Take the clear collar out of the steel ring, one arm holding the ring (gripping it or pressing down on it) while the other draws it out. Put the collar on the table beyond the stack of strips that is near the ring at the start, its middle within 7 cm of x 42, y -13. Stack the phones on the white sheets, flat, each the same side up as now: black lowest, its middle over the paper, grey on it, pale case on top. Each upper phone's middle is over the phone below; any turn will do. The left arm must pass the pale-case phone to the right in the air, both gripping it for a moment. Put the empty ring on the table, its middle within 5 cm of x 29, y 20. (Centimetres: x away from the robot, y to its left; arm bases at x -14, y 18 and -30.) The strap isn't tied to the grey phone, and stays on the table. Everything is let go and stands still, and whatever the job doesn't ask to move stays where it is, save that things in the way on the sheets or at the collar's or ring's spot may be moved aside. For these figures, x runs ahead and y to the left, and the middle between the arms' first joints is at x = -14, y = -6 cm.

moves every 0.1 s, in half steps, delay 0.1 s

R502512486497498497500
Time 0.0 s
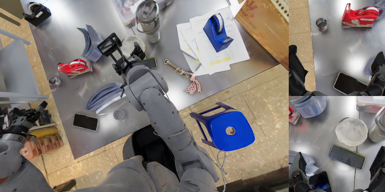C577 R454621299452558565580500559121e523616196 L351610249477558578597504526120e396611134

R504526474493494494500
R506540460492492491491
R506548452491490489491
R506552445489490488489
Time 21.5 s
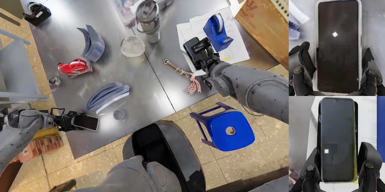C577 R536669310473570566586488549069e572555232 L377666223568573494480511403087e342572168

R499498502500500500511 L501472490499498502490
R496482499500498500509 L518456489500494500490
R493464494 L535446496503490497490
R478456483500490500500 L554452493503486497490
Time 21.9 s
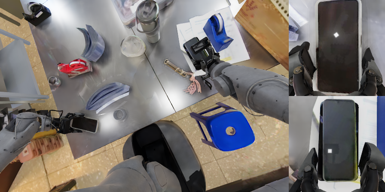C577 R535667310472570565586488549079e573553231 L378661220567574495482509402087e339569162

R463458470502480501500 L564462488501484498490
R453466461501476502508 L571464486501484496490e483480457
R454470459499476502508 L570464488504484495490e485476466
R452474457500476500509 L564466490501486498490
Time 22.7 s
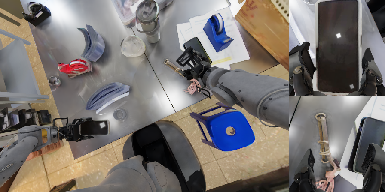C577 R518653295453569555568489573093e575542227 L403650218566574510504509401087e335566149

R450474458499476502505 L569468529501494496490e503498532
R450474458500476500505 L561472535
R452472458500476500500 L561472541
R450470458499476502500 L559472547502498499490
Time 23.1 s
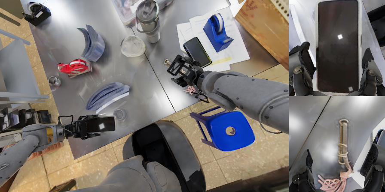C577 R508648286443568546554489583099e576539226 L415645224566574512509509401087e336566155

R449472460501476502500 L557472548
R449472460501476502505 L557474546
R450472458500476500505 L557474548502498499490
R449472460502476501500 L554474550
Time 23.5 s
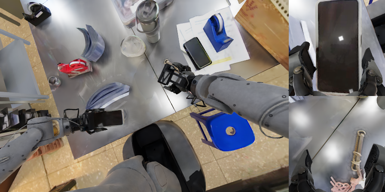C577 R498643277435568535539489591103e576536225 L426642232566574514510509401087e339569164

R449470460501476502500 L555472548501498498490
R450472458499476502500 L557472548501496498490
R449472460502476501500e496490507 L557472548
R449472460502476501500e495494509 L555474546
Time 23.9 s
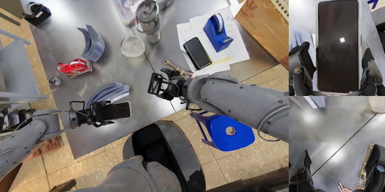C577 R488637269429566524523489597104e576535224 L437638241565574515512509401087e345571174

R451476454500476500500 L553474547502498499490
R451474456499476502500 L546476541
R448472457499474502500 L538480532
R445476461501474502500 L526484524501498498490e520510516
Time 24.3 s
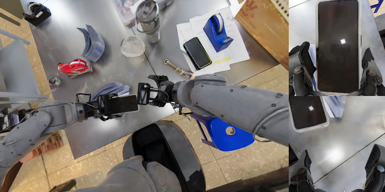C577 R478632260426566512506489599104e575535225 L446634249565574516513510401087e350572182

R441480461501474502500 L521486521e516510511
R443496466501478502500 L517488513
R449508476501482502500 L514490508
R460512482499486502500 L508490507
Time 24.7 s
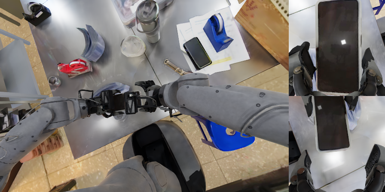C577 R468630253424565500490488599104e575541228 L450633252565574516514510401087e354574185

R469514493500492500500 L505490506
R476516497500494500500 L503492505
R482514497500494500500 L503492503
R488510498 L503492503
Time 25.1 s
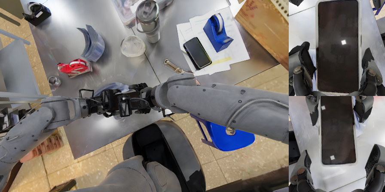C577 R462633251424565495484489598104e573549231 L450633253565574516514510401087e354574185

R490508499500496500500 L501494502
R490510499 L502496501
R489510501500496500500
R494506500
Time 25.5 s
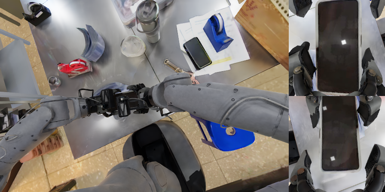C577 R460635251424565493482489598104e572552233 L450632253565574517514510401087e354574185

R495506503
R494508500
R496506501
R500504500
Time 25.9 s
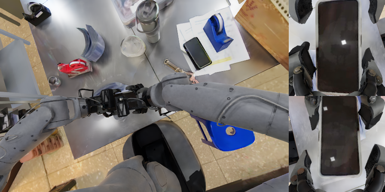C577 R459636251424565492481489597104e571555233 L450632253565574517514510401087e354574185

R502504501
R502504501
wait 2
R499506502
R498510501
R496510499499502502500
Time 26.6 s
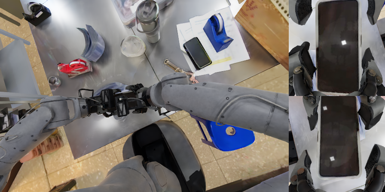C577 R458636251424565493481489597104e571555234 L450632253565574517514510401087e354574185

R496510499
R499508498499500502489
R498504499500500500489
R501502498498500499485
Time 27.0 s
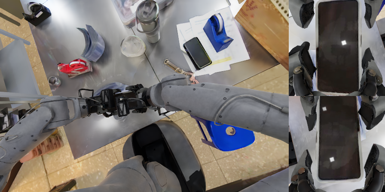C577 R458638251424564493482488598098e571557234 L450632253565574517514510401087e354574185

R500500500500500500491
R500500500500500500474
R500500500500500500477
R500500500500500500477
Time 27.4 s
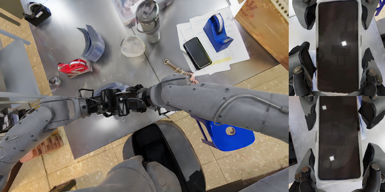C577 R458638251424564493482489598089e571557234 L450632253566574516514510401087e354574185

R500500500500500500478
R500500500
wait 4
L500500500500498500518
L500500500500498500518
L500500500500500500515
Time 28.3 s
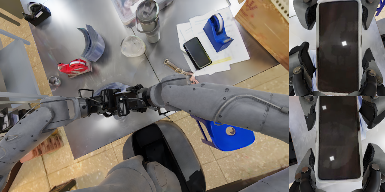C577 R458638251424564493482489598089e571557234 L451632253566574517514510402094e354574185

L499504498
L498504499
hold
hold
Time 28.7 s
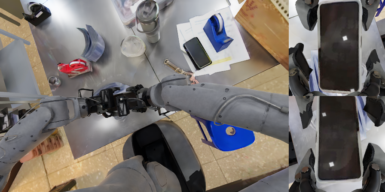C577 R458638251424564493482489598089e571556234 L451632253566573517514510402103e354573185

R518498503 L487492496
R536498506 L473482494
R559504513501504498490 L458480494
R569508521501508498490 L452484494
R571516529499516498490 L450498491502496499500
